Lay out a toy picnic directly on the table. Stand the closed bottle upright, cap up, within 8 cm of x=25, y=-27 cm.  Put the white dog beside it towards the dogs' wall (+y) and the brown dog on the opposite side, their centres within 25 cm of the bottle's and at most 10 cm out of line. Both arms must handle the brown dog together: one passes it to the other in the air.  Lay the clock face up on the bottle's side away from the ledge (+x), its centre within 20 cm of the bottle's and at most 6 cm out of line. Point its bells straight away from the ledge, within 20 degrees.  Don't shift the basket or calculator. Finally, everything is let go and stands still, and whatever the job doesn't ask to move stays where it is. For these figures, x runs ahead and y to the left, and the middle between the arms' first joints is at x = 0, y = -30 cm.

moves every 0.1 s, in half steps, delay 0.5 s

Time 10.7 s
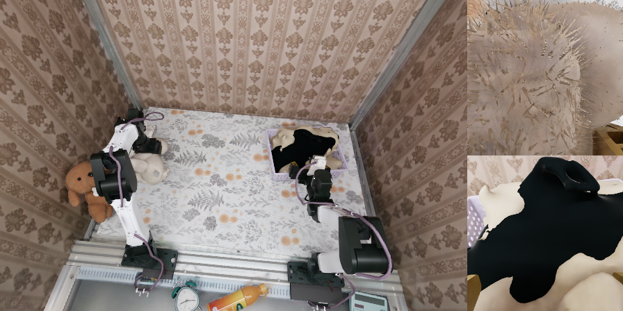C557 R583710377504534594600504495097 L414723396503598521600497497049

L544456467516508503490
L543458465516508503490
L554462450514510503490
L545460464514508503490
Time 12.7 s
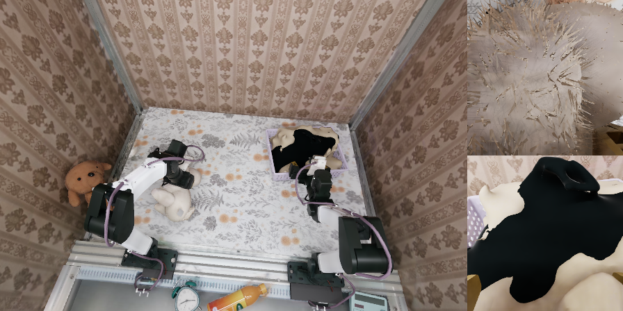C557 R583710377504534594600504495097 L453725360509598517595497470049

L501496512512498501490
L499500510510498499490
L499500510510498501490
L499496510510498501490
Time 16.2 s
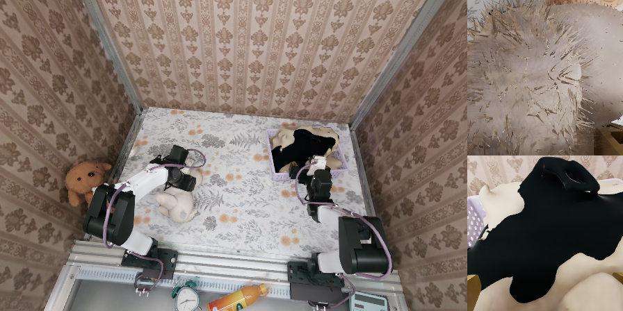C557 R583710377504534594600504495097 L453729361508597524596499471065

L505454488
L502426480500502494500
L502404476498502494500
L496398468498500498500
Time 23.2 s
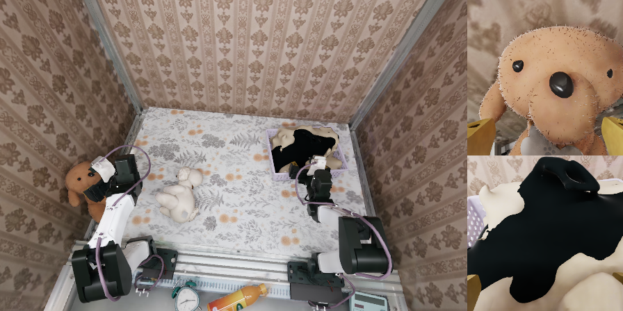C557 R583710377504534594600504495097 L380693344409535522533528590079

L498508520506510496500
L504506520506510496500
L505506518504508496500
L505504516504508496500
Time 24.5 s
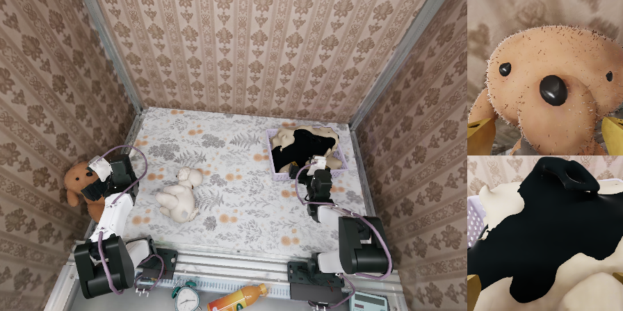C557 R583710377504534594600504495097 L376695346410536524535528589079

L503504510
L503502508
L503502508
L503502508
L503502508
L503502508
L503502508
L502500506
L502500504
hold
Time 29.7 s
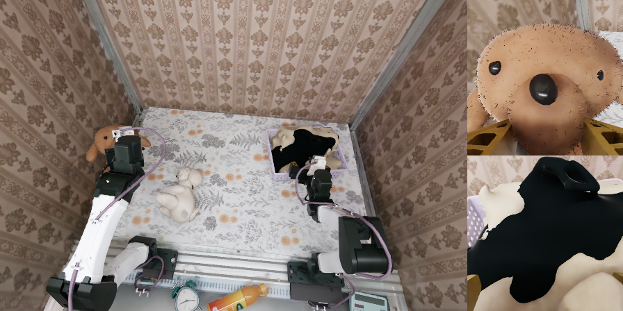C557 R583710377504534594600504495097 L411662361447542574584536540044

L578492500484556525500
L578494500484556525500
L578496498484556525500
L578494494486556525500
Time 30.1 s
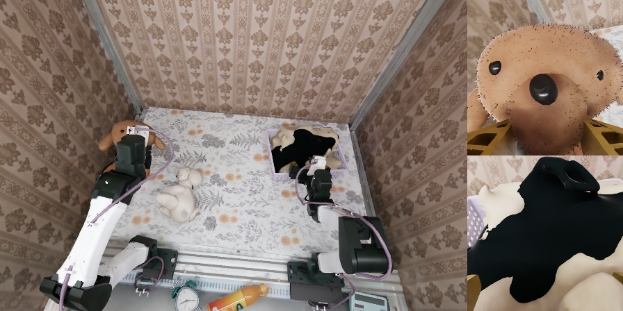C557 R583710377504534594600504495097 L423659363465545582589543514043

L579494490488556525500
L581496488490558525500
L579496484490558525500
L579496482492558525500
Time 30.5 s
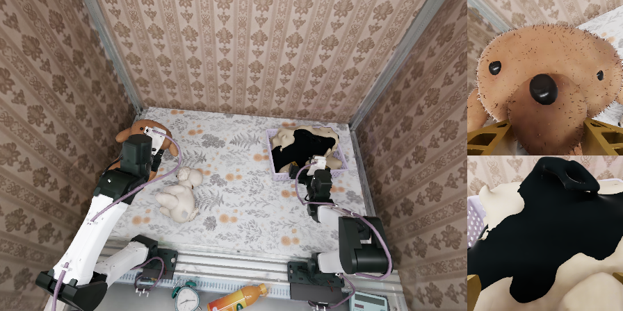C557 R583710377504534594600504495097 L435660364483549585585551487043

L579494478494560525500
L578496474496560522500
L578496470496560522500
L578496468496560522500
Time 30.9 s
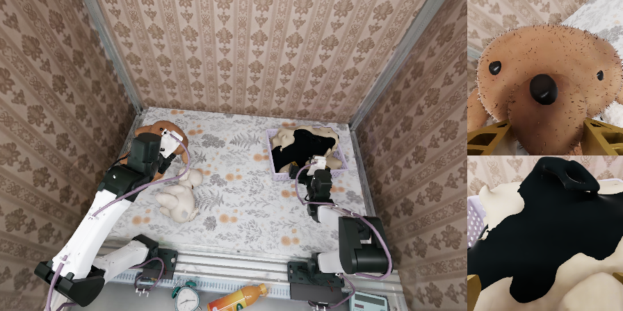C557 R583710377504534594600504495097 L447661364501555584573557462043

L578496466498562522500
L575498462498562520500
R500476496 L573500458500562520500
R497454492 L573500454499562518500
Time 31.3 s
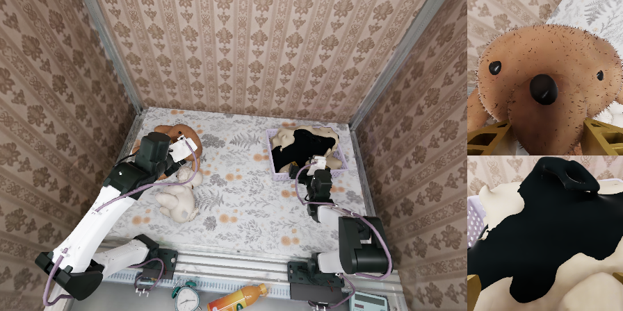C557 R583710377504534594600504495097 L459663362517560578555560442043

R487426493494492498500 L569498455499560516500
R478404498490486497500 L563496455501556514500
R474418500486482495500 L551494460501548512500
R457450493471472494500 L553496454503552512500
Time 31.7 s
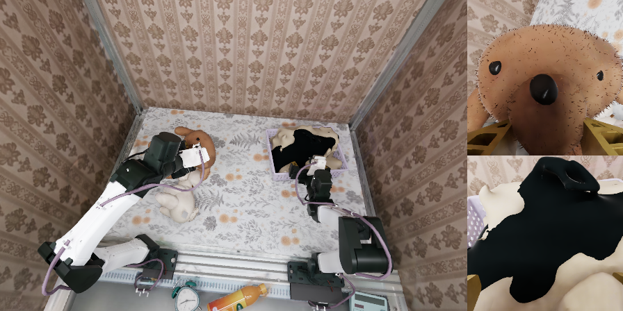C557 R583710377504535594600504495097 L470665358532565569532561428043

R443482488457464491500 L558498449503556512500
R433490483453456492500 L564500441501562512500
R426490478453450494500 L565500437501564512500
R425502468454448496500 L561500433501564510500
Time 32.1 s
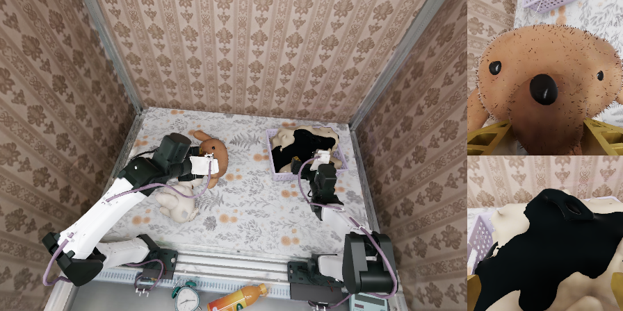C557 R582697378503533594600503496097 L481667353543569558509561421043

R423512462450446496500 L559502429501566510500
R422510452450446500495 L556502425501566508500
R421502444452444502495 L554502426501566508500
R423490434454444506500 L552502420500568506500
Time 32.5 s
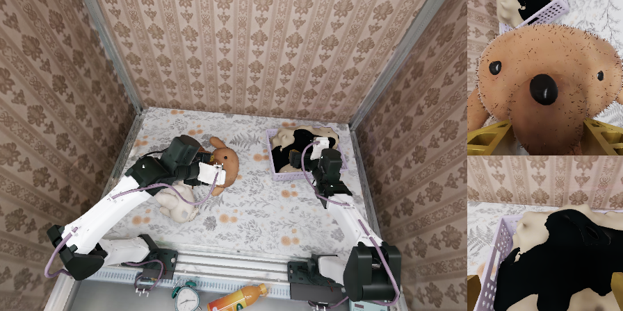C557 R576686379491544589600501509097 L489668347552572546487560421043

R424484424454444508500 L550502418500568504500
R425478415455446512500 L546500416500566502500
R429474407455446514500 L542500415500566502500
R444486418463458513500 L527498432500552500506
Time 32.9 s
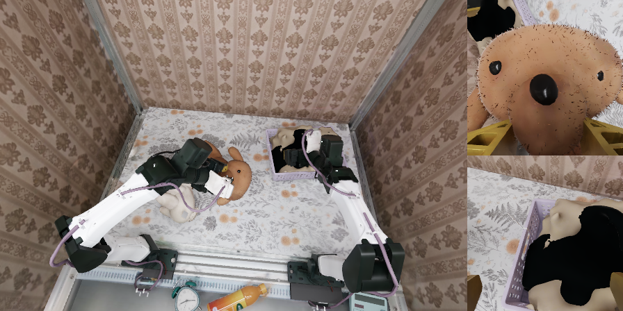C557 R567682377474559576595503530094 L499670339559575530463558427043

R445482416465460515500 L519504434496548502500
R447476410463460517500 L513508437496544504506
R500500500500500500500 L500500500500500500506
R500500500500500500500 L500500500500500500500
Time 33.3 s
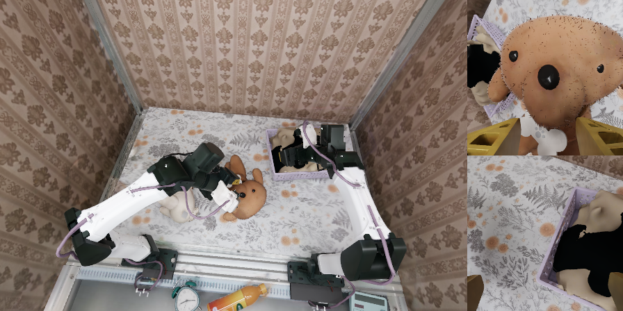C557 R558676371457569558586512550093 L507672329563576513443557441040

R504510502 L496498502500498500506
R498494496 L498498496
R500494496 L498500496500502500506
R500494496 L496500496
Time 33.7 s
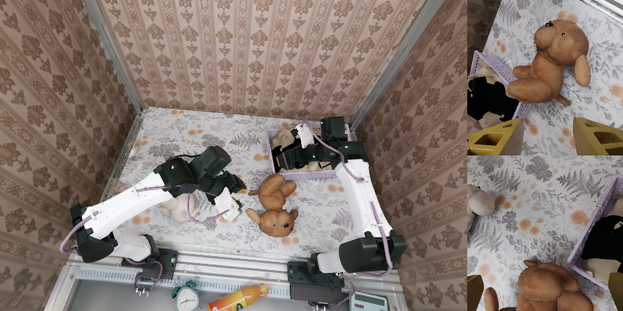C557 R552671364446573543577522560093 L512672323566576502434558452035

R500494496 L496500496500502500506
R500494496 L496500496
R500494496 L496500496500502500506
R500494496 L496500496
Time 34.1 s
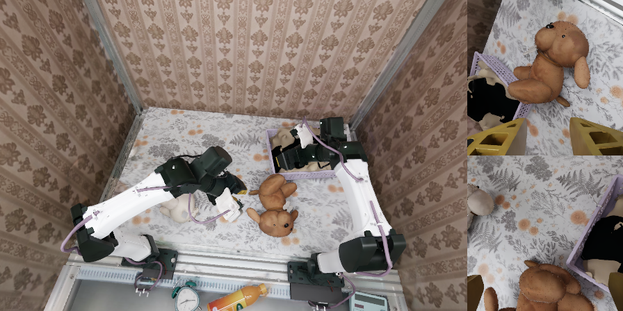C557 R553672365447573543577521560093 L512672323566575502435559452030

R500494496 L496500496500502502506
R500494496 L496500496
R498494496 L496500496500502502506
R498496494 L496500496
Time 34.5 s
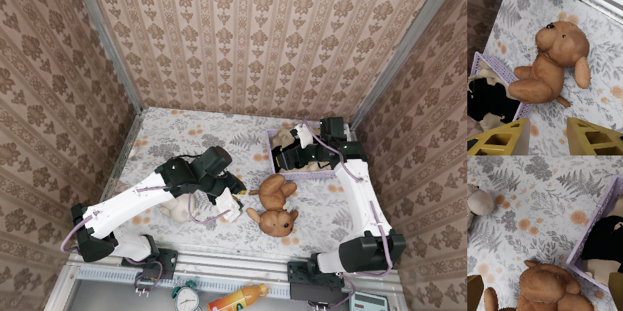C557 R553672365447573543577521560093 L512672323566575503435559452026

R500500494 L496500496500502502506
R500502494 L496500496
R500502494 L496500496500502502506
R500502494 L496500496
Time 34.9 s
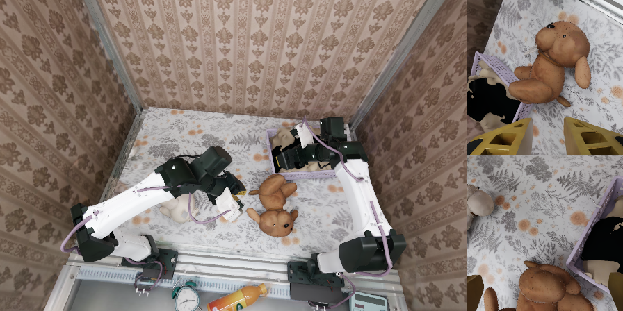C557 R553672365447573544577521560093 L512672323566575503435559452022

R500502494 L496500496500502502506
R500502494 L496500496
R500502494 L496500496500500500506
R500500496 L496500496
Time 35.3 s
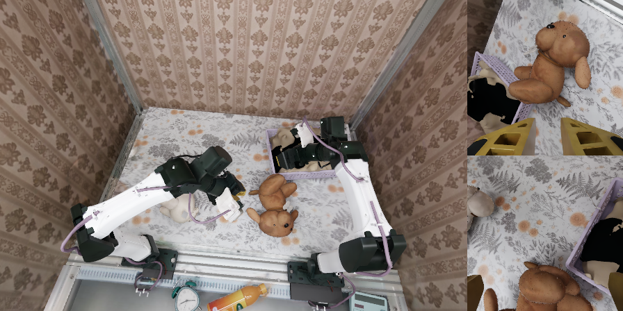C557 R553671365447572544577520560093 L512672323566575503435559452017

L496500496500500502506
L496500498
L496500498500500500506
L494500500
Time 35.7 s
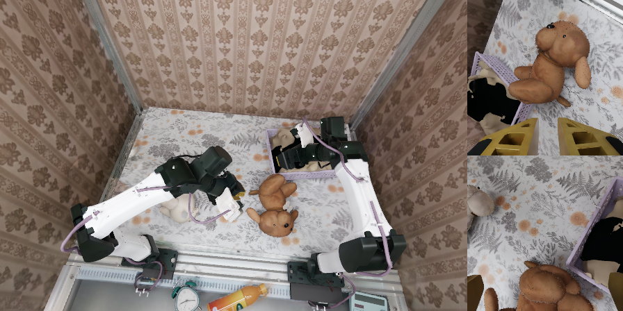C557 R553671365447573544577521560093 L512672323566575503435559452013

L496500498500500500506
L496500496
L496500496500500500506
L496500498
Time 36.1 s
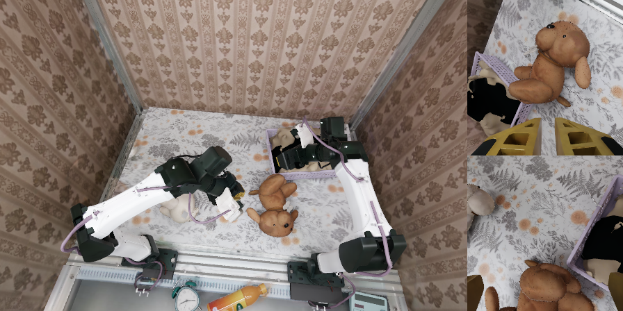C557 R553672364447573543577521560093 L512672323566575503435559452008

L496500498500500502506
L496500496
L496500496500500500506
L496500498
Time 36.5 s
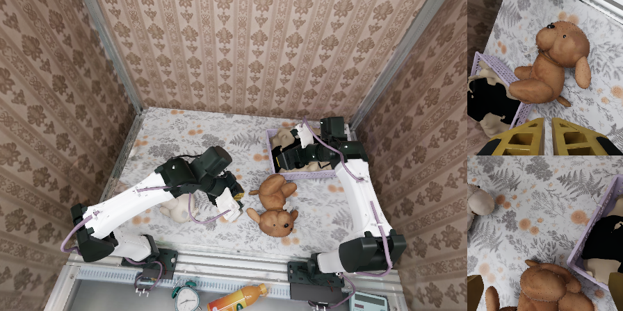C557 R553672364447573543577521560093 L512672323566575503435559452004

R513500493499510508494 L505508508496488502514
R529500488497520514494 L513516517492478505508
R546502478496530524495 L526526528488462505508
R556506478494538531500 L539532535484452505500
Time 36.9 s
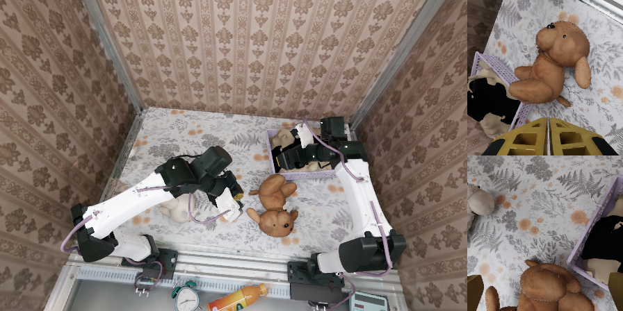C557 R553672364447573543577521560093 L512672323566575503435559452000

R557508480495540535500 L547530540486446501512
R553506484497540536500 L550524544488440497509
R553506484497540538500 L550518546489438493513
R553504486499540538500 L552516546489436491508
R553504486499540538500 L552516546491436489512
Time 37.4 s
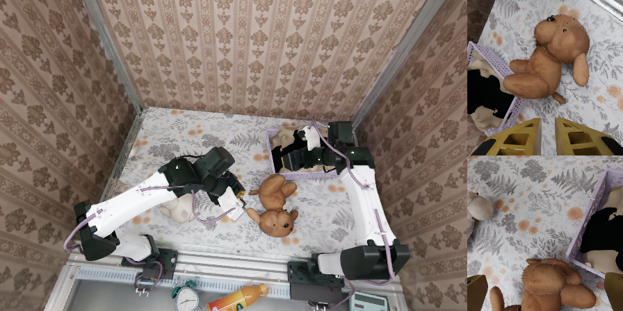C557 R558671361448571548582527550087 L513675325563578506438554444010

R553502486499540538500 L554516544491436487508
R555504484497540538500 L551514540493436483513
R555504484497540538500 L551512540494436480509
R555506482497540538495 L551512538496436478512
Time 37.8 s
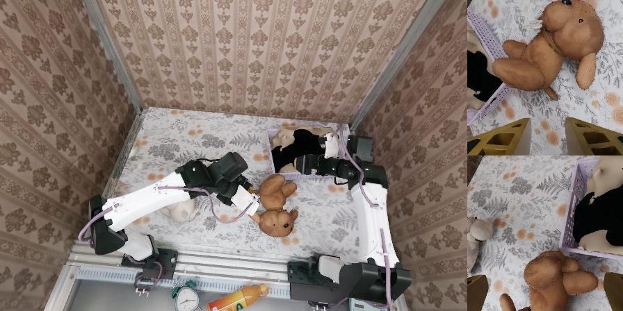C557 R569672356450564558586542528086 L519681330557581515452547426026

R555508482497538538495 L551514538496436476508
R553508484499536536500 L551512536496436474512
R549510484499534534500 L551510536498436472508
R535510489498526528500 L551508534500436470512
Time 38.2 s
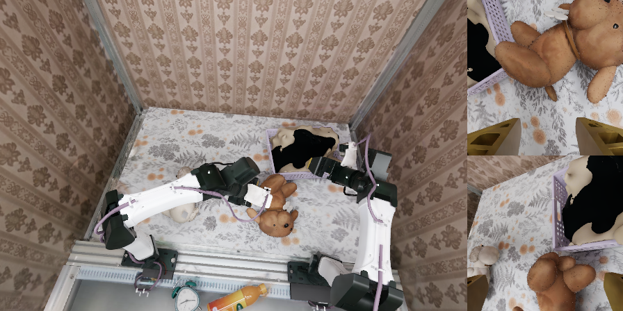C557 R579671352455557569582556507086 L525686334552581526475543413042

R525508492500518522500 L551508532500436468509
R512508499501508514500 L549512532501438466512
R506510502503504510500 L549514534501440464508
R502512502502500506500 L538506529504454470500
